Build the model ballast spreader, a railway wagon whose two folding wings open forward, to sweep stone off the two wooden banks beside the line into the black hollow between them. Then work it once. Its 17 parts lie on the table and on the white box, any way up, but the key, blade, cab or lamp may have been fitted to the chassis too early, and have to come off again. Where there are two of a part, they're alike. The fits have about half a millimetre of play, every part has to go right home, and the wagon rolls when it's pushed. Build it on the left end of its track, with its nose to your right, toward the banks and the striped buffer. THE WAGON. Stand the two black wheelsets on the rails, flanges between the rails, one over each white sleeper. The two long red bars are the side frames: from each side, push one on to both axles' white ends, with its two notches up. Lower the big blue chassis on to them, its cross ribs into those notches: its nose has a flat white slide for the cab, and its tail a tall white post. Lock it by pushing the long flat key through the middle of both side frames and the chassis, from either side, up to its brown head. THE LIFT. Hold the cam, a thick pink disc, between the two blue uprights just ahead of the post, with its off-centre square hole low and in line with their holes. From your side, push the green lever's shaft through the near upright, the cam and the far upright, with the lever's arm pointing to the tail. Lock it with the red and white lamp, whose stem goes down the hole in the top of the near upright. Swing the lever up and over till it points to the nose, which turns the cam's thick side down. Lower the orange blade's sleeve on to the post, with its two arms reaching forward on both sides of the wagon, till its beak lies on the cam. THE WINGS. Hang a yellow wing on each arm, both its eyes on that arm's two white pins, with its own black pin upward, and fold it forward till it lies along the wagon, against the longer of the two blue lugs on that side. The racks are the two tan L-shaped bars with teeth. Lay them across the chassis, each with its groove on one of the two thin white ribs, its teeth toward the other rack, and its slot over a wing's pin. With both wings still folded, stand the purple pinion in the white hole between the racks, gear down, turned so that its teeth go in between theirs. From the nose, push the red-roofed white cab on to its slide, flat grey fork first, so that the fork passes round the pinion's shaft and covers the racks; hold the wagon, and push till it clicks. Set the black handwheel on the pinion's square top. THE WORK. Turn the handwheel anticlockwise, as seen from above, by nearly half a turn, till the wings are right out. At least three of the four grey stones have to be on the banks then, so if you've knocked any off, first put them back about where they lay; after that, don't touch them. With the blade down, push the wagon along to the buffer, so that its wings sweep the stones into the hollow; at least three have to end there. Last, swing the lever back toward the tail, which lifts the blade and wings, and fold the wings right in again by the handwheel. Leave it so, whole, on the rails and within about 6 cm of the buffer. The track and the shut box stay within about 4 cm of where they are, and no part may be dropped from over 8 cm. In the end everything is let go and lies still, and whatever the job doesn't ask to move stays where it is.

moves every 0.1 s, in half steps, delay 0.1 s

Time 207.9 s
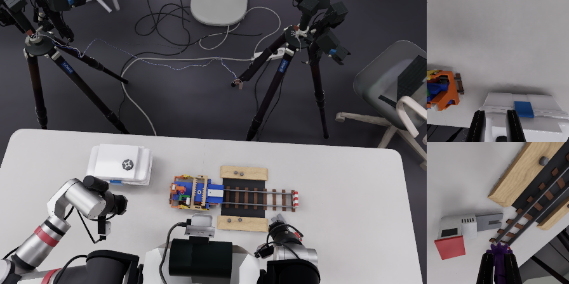C568 R555810283501591541447466578010e549750194 L409791300511599508401511509021e370721239

R405496593481524525491
R398496589481524525491
R390494580481526523491e682488699
R387500568473526517491e668456730
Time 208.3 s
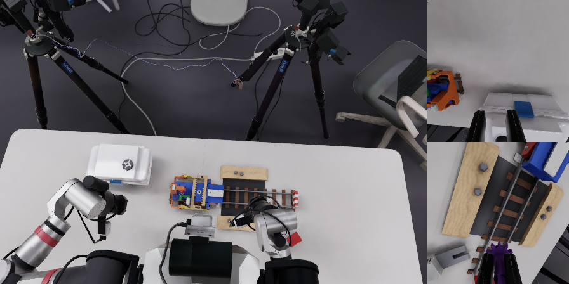C568 R535809301489595531470468590010e554762222 L409791300511599508401511509021e370721239

R370502551469530518491e583454724
R364502539467534516491e510460694
R359496533471530513491e452470653
R367490531479520511491
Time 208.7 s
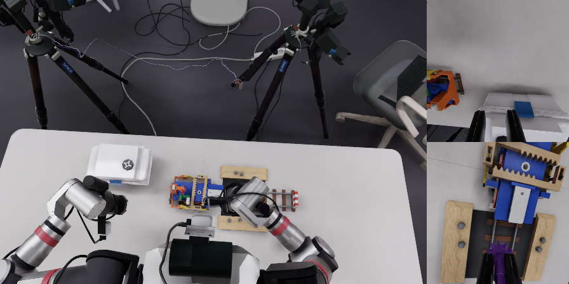C568 R509810310481597514493484599010e566757256 L409791300511599508401511509021e370721239

R376488538483518511491
R380482552485518511491
R420516542488512509491e437468559
R455554526492508504491e468474540
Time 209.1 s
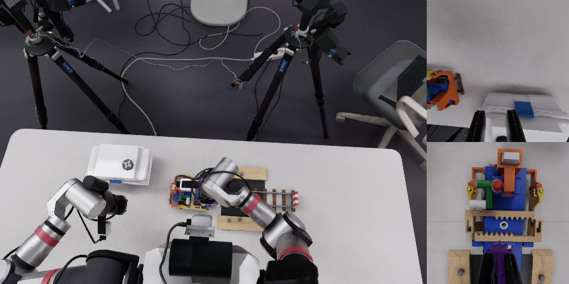C568 R484808318474596504507497600010e548753272 L409791300511599508401511509021e370721239

R491544512496504498491
R494508502
hold
hold
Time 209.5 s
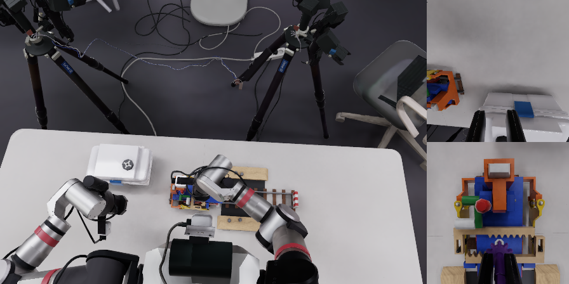C568 R480815320474596502509500600010e544750276 L409791300511599508401511509021e370721239

hold
R500504500504496500491
R502512500506492498491
R504516500504494498491
R504516500e513484519
R504516500e515480523
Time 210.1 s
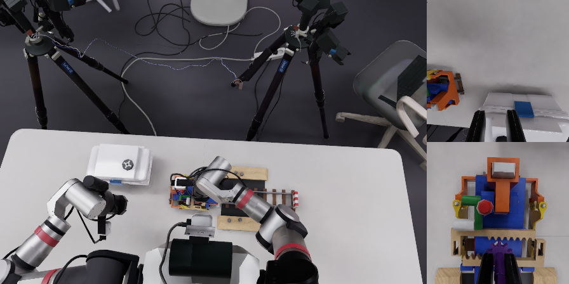C568 R480816320474596504506498600010e545750276 L409791300511599508401511509021e370721239

R506514504
R502514502
R502516502
R500514500e503490512
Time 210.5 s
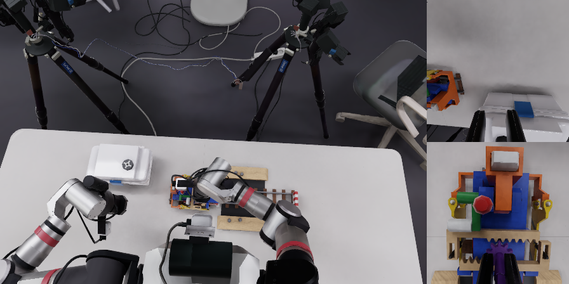C568 R481820320474597504506498600010e546748279 L409791300511599508401511509021e370721239

R500512500e503488514
R502510502
R502508502
R502504500
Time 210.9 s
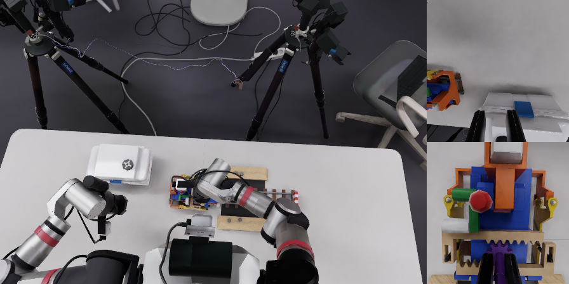C568 R480822320474597504506498600010e546747280 L409791300511599508401511509021e370721239

hold
hold
hold
R500500502500500500514
R500500502500500500511
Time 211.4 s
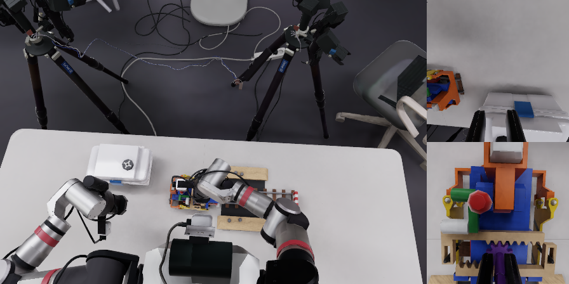C568 R481822320474597504506498600011e546747280 L409791300511599508401511509021e370721239

R500500500500500500508
hold
hold
hold
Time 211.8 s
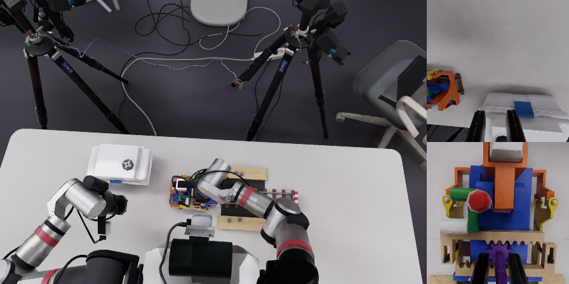C568 R481822320474597504506498600020e547747280 L409791300511599508401511509021e370721239

R502490500
R506480500
R510466500
R512458501
R512452501e529476521
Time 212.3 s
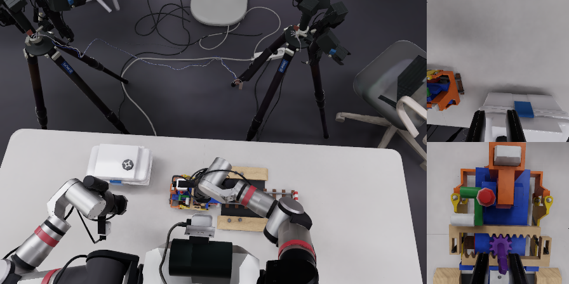C568 R482817319474597503505498600020e549746281 L409791300511599508401511509021e370721239

R514450501e531472522
R547474486504486496500
R577496468508472494500
R606508451509450490510
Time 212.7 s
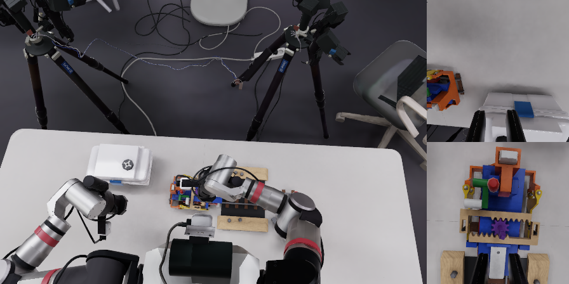C568 R488810318475597504498495600020e559742283 L409791300511599508401511509021e370721239

R613504446513434489510e607462483
R619506446515424487517e605448481
R619506444515414485512
R619504444513408485518
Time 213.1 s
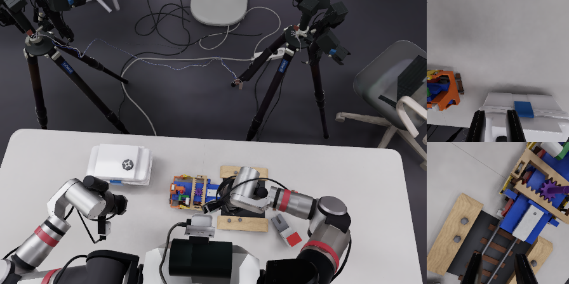C568 R512811307481598503448487584036e579734278 L409791300511599508401511509021e370721239

R619504444511406485513
R619504444509404486517
R621506444507404486511
R621506446505410488506e559442447
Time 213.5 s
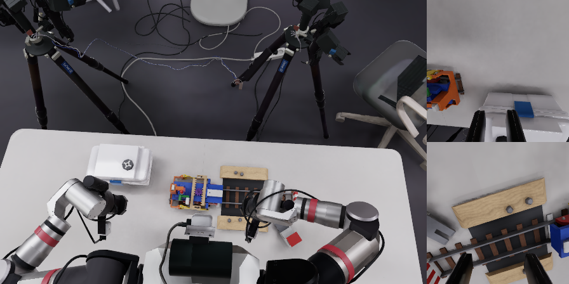C568 R536811296490599502404490526058e596721271 L409791300511599508401511509021e370721239

R619506444503416488500e553444443
R617512444502426490500
R617516444500434490500
R582542462500458492500
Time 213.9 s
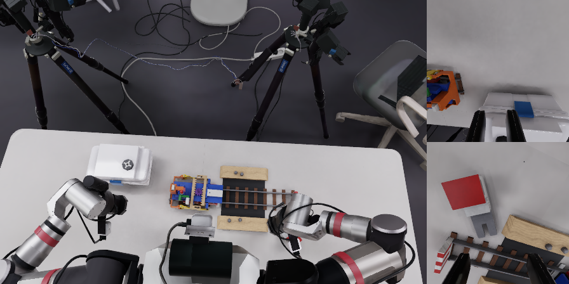C568 R561813285497600501407497464061e605710261 L409791300511599508401511509021e370721239

R545568480500478496500
R513546489500490498500
R506512494
hold
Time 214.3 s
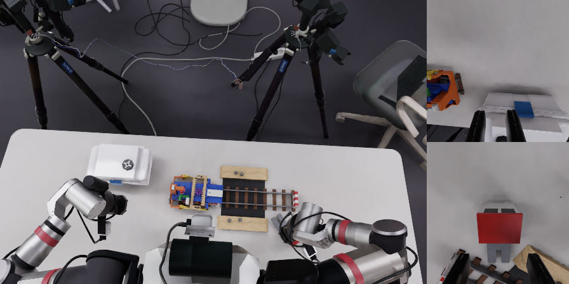C568 R570822281500600500413500450061e606711259 L409791300511599508401511509021e370721239

hold
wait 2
R500522500
R500544502
R500552498
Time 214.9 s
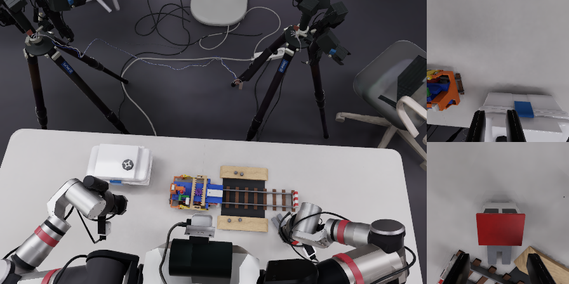C568 R570825281500600501413501450061e606713259 L409791300511599508401511509021e370721239

R500550498
R500542498
R500536498
R502522496
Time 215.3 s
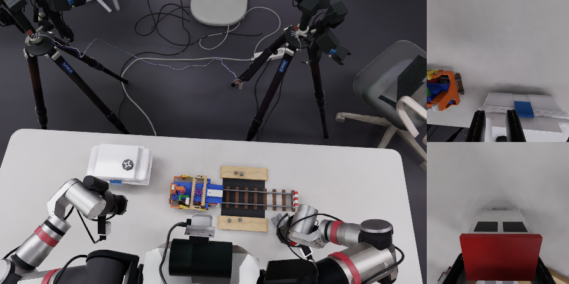C568 R570834281500600501413501450061e603720260 L409791300511599508401511509021e370721239

R500512496
R502506498498500500460
R500502498498500500460
R500500500500500500460
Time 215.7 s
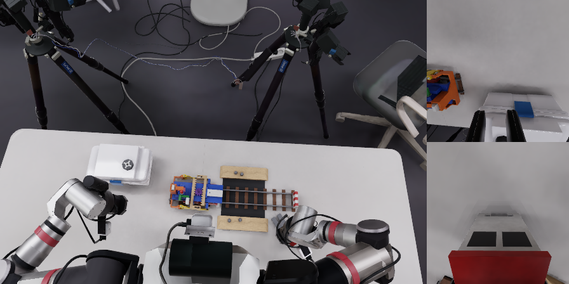C568 R570837280500600500413500450047e602722260 L409791300511599508401511509021e370721239

R500500502500498500460
R500500500500500500460
R500500500500500500460
hold
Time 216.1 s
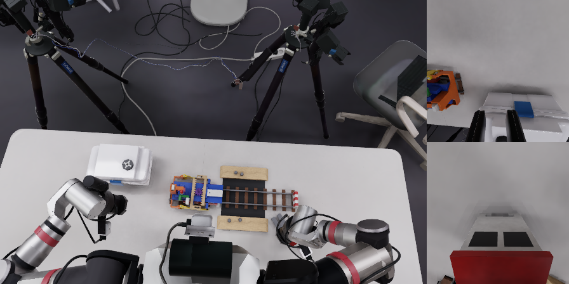C568 R570837281500600500413500450046e602722260 L409791300511599508401511509021e370722240

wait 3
R500490500 L537508518500522504500
R500480500 L574516536502546508500
R502464502 L601520549504580510514
R500456502 L611522555503604512514
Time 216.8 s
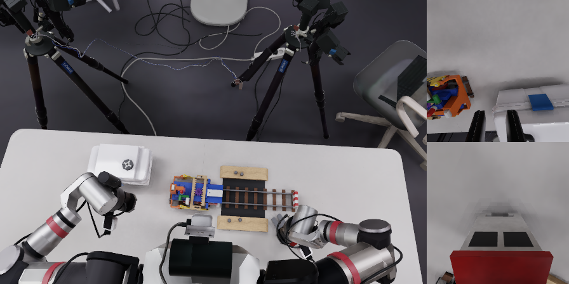C568 R569834280500600499414500450046e603720260 L418793305509599506406506534023e373725250

R473462521502494500490 L611520555503612512519
R446472539502486500490 L607520551501612512513
R415472554502472502490 L609526553498608510507
R405468561500462502490 L615532556498604508500
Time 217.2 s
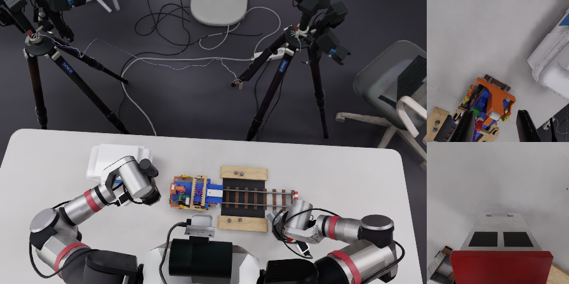C568 R562827285501600500418500443046e602718264 L441798316503600502461500592045e387733273

R399466563500456502490 L578556540498572506500
R403468563502452500490 L541578520498540504500
R403468563502450500490e441520557 L512552503498516504500
R403468561500448500490e435516555 L506514500
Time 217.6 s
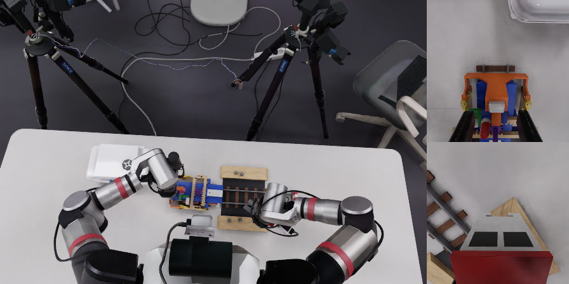C568 R542820297500600500442500419046e591721277 L454810322499600500507500600045e402737284

R401468563500450502490
R403468565502452502490
R403472565502458500490
R401474565502464500490
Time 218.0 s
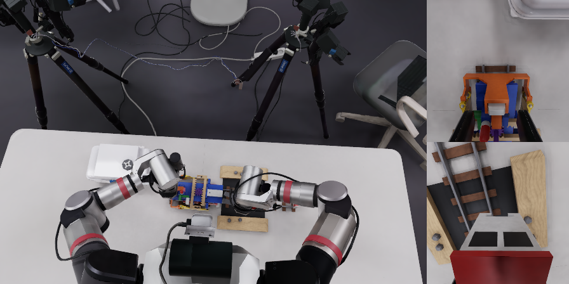C568 R522814310500600499476499403046e576723288 L454810323499600500507500600045e403738285

R430510546502476500490
R459544526500486500490
R488536507
R496508502
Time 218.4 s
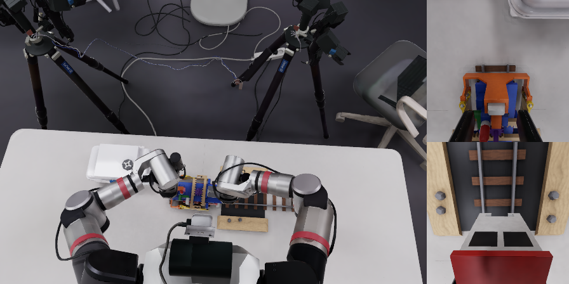C568 R509817318500600500492500400046e562726294 L455810323499600500507500600045e403738285

hold
hold
hold
L500520500
L500540500
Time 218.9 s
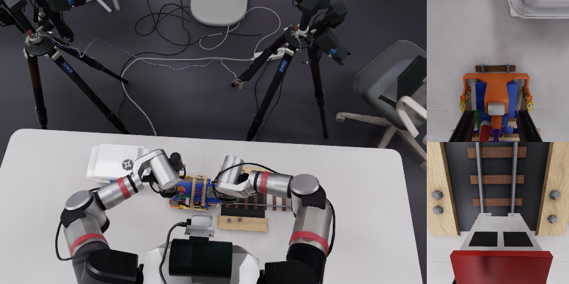C568 R509818318500600500492500400046e561726294 L455811323499600500508500600045e404738284

L498542496
L498534496
L500520498
L500510498
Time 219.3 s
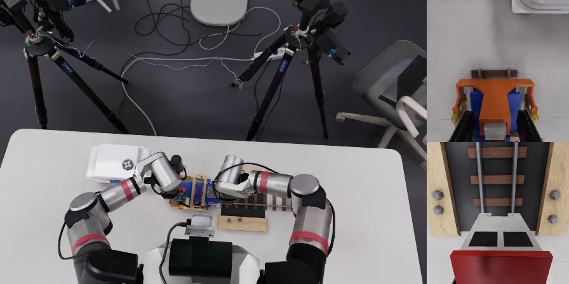C568 R509818318500600500492500400046e561726294 L454818323499600500508500600045e405740283

L500504498500500498476
L500504498500500498476
L500502498500500500487
L500500500500500500491
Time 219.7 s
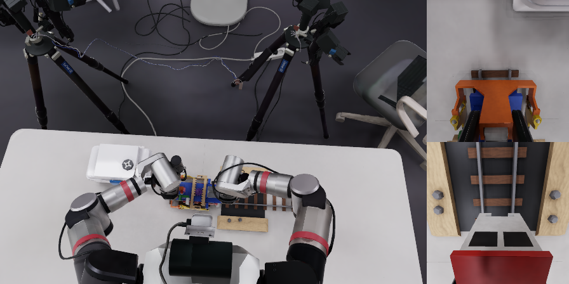C568 R509818318500600500492500400046e561726294 L455819323499600500508500600032e406741283

L498500500500500500491
L498500500500500500491
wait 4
R500506500
R500512500
R498514498
R500514498
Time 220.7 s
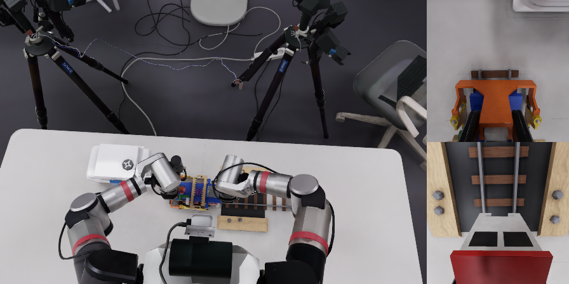C568 R509819318500600500492500400046e561727293 L455819323499600500508500600032e406741283

R500512498
R500512496
R500508496
R500504498
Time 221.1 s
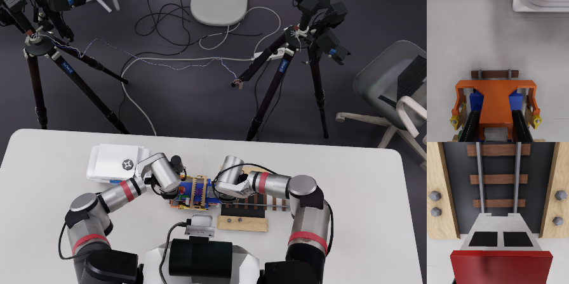C568 R509821318500600500492500400046e560728293 L455819323499600500508500600032e406741283

R496502498
R490502498
R490502498
R492502498
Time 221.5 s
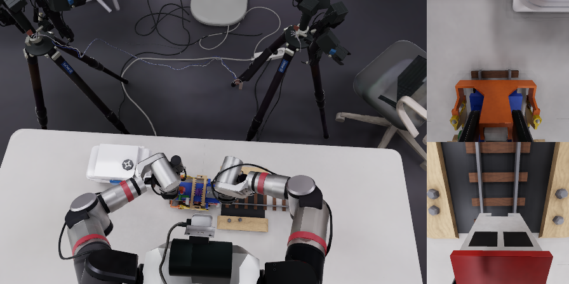C568 R508821318500600500492500400046e559728293 L455819323499600500508500600032e406741283

R494500498
R494500500
R496500500
R496500500
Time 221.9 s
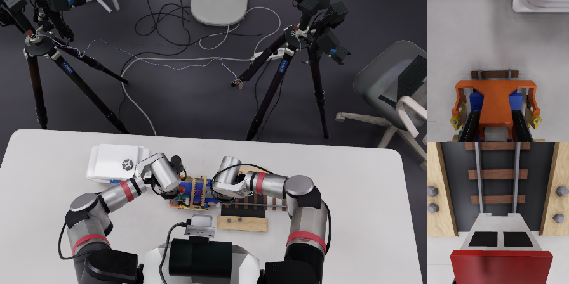C568 R507821318500600499492500400046e558729293 L454819323499600500508500600032e405741283

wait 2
R488500501
R478500501
R474500501
R476500501
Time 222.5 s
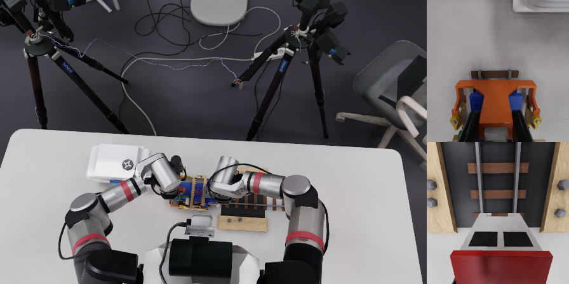C568 R504821318500600500493500400046e556729294 L454819323499600500508500600032e405741283

R476500501
R476500501
R476500501
R476500501
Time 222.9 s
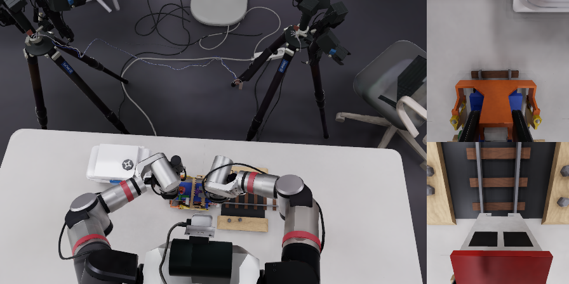C568 R499822319500600500493500400046e551730294 L454819323499600500508500600032e405741283

R476500501
R476500501
R478500501
R480500501
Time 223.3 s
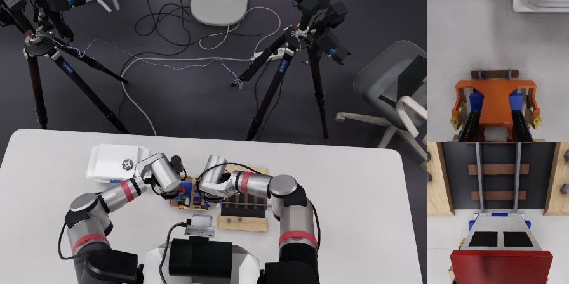C568 R494822319500600500492500400046e547730294 L454819323499600500508500600032e405741283

R482500501
R484500501
R490500500
R494500498
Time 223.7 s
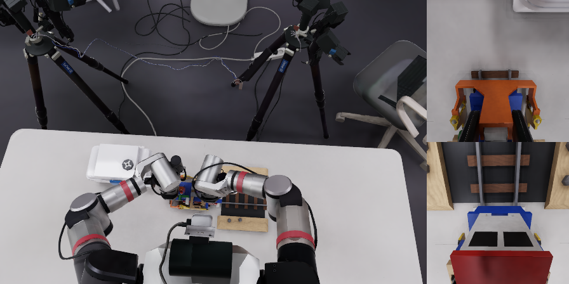C568 R492822319501600499492500400046e544730294 L454819323499600500508500600032e405741283

R494500498
R496500500
R496500500
R494500498
R496500498
R496500500
R496500500
R496500498
R496500498
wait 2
R498500500 L502500500500500500515
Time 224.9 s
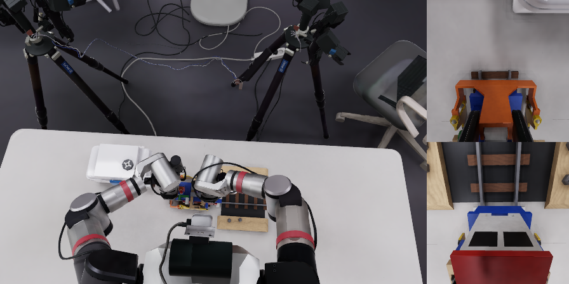C568 R492822319501600499492500400046e543730294 L454819323499600500508500600032e405741283

R500500500 L502500500500500500515
R502500498502500502517 L500488500500500500511
R506500500502500500517 L498476500
R506488500500500498514 L496458502
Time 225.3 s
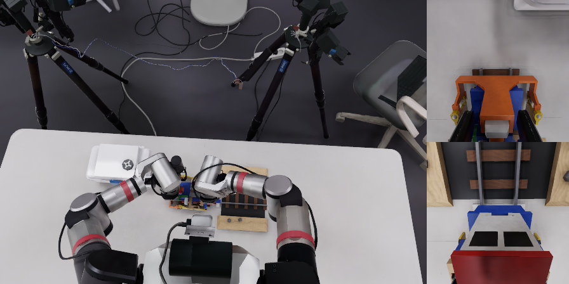C568 R491821319499600500492500400053e544730294 L455818322500600500508500600046e405740283

R508478500 L496448502
R506462502 L462448496500516500500
R508452502 L425452486500532500500
R506446504 L394450505500554502507
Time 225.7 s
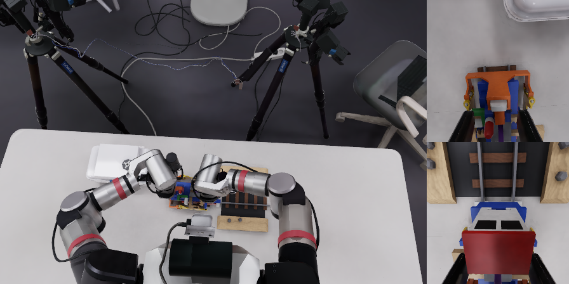C568 R490815319499600500493500400061e546727295 L450808321500600500517500599046e399735283

R508446502 L385446528500572502507
R546462496 L389446556502576502509
R546486496 L436468543502546502506
R564496493500502500500 L442470547502544500500
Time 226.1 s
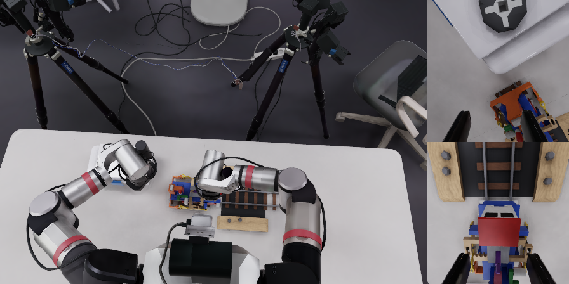C568 R494806319499600501493501400061e553722297 L430798327500600500562501579055e386723281

R544498492e542478500 L456478534500540500500
R582494490502502500500e572470492 L429470558502542502500
R611484480504500502500 L417468568500562500500
R587494488 L433474555502536502500
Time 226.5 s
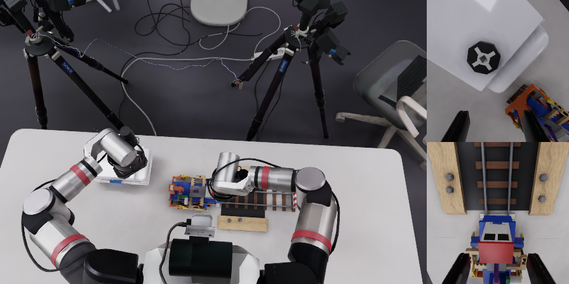C568 R507804317496600502493502400061e565718296 L418793336500600499586500550057e385718283

R579494482500502502500 L467520530502516500500
R609486473502500506500 L477560521500520500500
R636484465504502502500 L482544509498510500500
R628484458504500504500 L494512500
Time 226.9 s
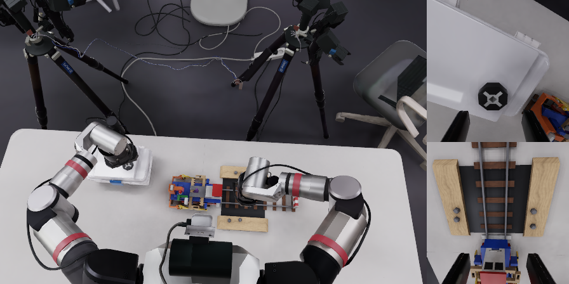C568 R527801313493600505492504400061e585711287 L410798344500600501594500535057e387718285

R628484450
R627484446502502502500
R612484448e563448407
R598488453500502500500e544454418
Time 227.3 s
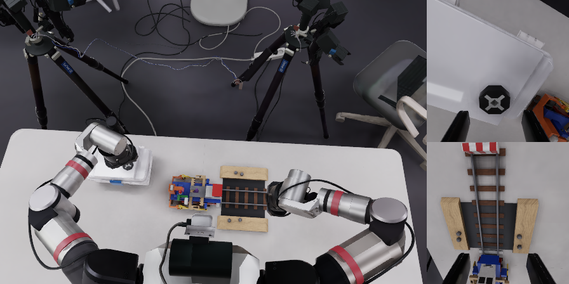C568 R551797303489599508493507401061e602700270 L410799344500600500594500535057e388719285

R553492473
R521498489
R504500496
R506502498
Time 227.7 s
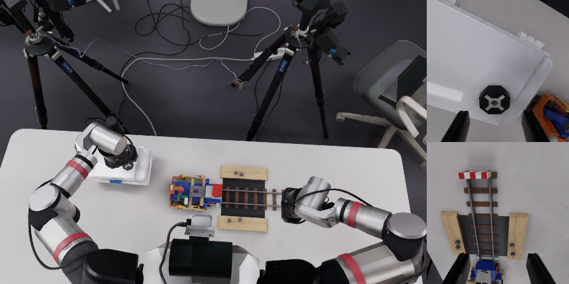C568 R560796299489599508492507401061e607695261 L410799344500600500594500535057e388719285

R506502498
R506500498
R504500498
hold
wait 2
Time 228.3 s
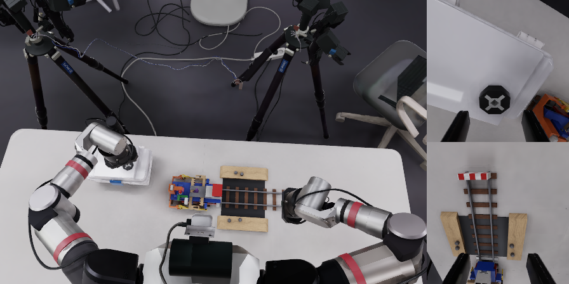C568 R561796299489599508492507401061e607695261 L410799344500600500594500535057e388719285

L498518500502500502500
L496536500504500504500
L498540496
L500532496
L500520498
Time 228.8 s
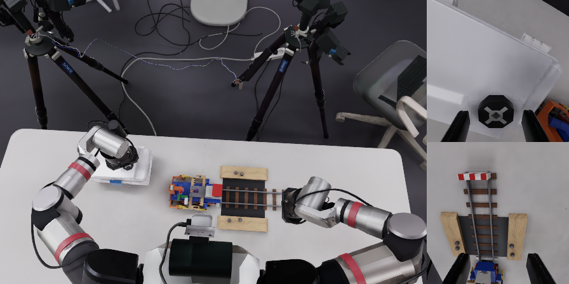C568 R561796299489599508492507401061e607695261 L409804344499600502594500535057e389721285

L500514498
L500508498500500500460
L500504498500500500460
L500502498500502500460
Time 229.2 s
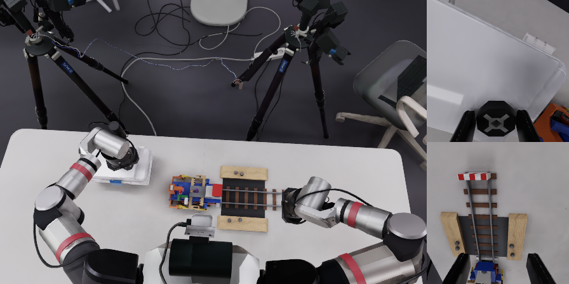C568 R561796299489599508492507401061e607695261 L409806344499600502594500535043e390723285

L500502498500502500460
L500502498500500500460
L500502498500500500460
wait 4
L500490500
L500480498
